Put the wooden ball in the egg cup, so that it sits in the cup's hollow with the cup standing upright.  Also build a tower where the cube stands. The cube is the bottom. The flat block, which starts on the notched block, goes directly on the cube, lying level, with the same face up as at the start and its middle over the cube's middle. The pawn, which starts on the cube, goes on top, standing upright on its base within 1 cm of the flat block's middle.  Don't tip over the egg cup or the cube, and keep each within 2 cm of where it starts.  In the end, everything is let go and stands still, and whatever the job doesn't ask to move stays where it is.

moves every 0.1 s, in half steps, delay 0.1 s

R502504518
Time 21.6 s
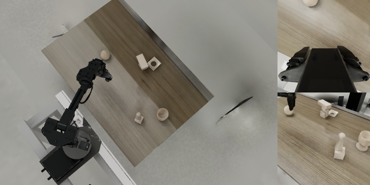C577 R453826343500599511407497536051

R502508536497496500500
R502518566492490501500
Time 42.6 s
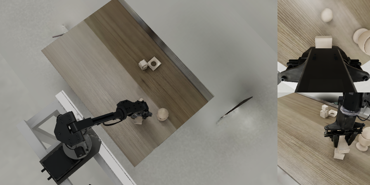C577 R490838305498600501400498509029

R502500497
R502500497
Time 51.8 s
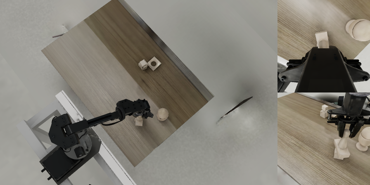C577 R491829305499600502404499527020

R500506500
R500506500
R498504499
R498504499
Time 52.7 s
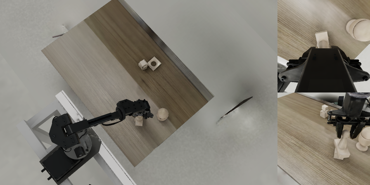C577 R491829304499600502404498527037

R500500500500500500505
hold
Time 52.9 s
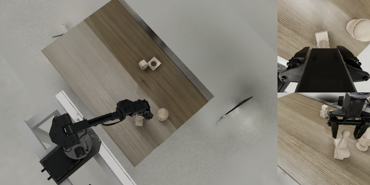C577 R491829304499600502404498527050

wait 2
R500482500
R500462500
R496444502500496500500
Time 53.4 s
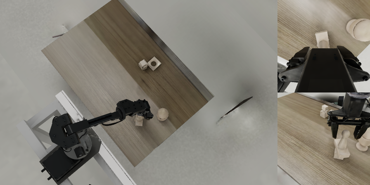C577 R491829304498600502404498527050

R489432505501492498500
R469444510502484497500
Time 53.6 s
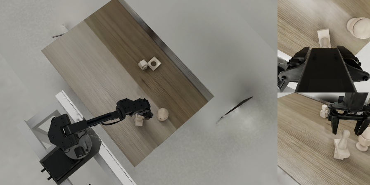C577 R490822304497600501403496525050

R451462514502478497500
R441480517501478498500
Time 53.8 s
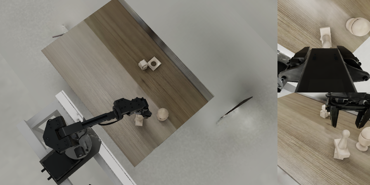C577 R488819304498600502402498521050

R436494518500480500500
R448498514500488500500
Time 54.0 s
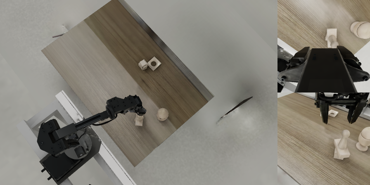C577 R483817306499600502401499514050

R462496512500492500500
R481496506
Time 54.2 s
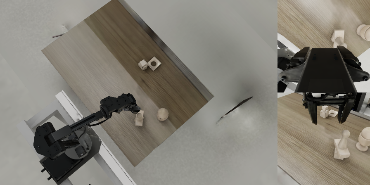C577 R478818307499600502401499510050

R490496503
R493496503
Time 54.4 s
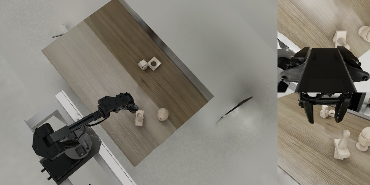C577 R477818307499600502400499510050

R494496501
R494496501
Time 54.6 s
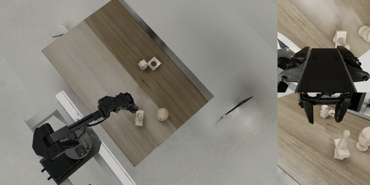C577 R477817307499600502400499509050

R496496502
hold
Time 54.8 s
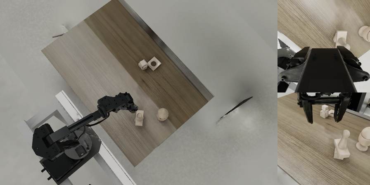C577 R477817308499600502400499509050

hold
hold
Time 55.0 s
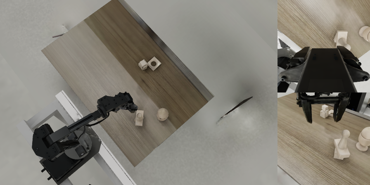C577 R476817308499600502400499509050

hold
hold
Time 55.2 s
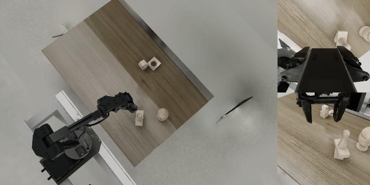C577 R476817308499600502400498509050

hold
hold
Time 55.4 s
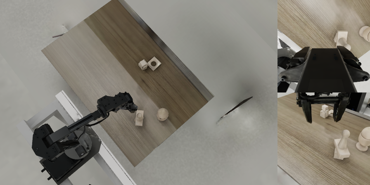C577 R476817308499600502400498509050

hold
hold
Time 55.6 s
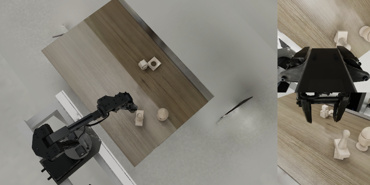C577 R476817308499600502400498509050

hold
hold
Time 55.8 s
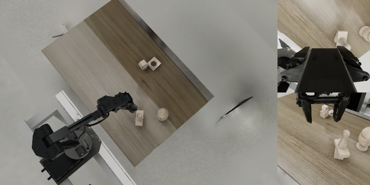C577 R476817308499600502400498509050

hold
hold
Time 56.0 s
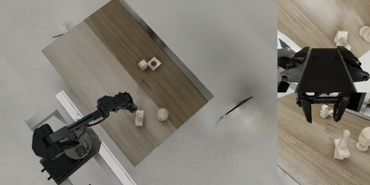C577 R476817308499600502400498509050

hold
hold
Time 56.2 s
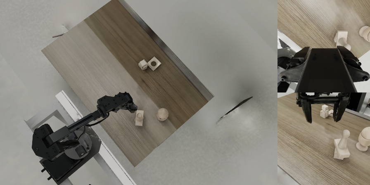C577 R476817308499600502400498509050

done
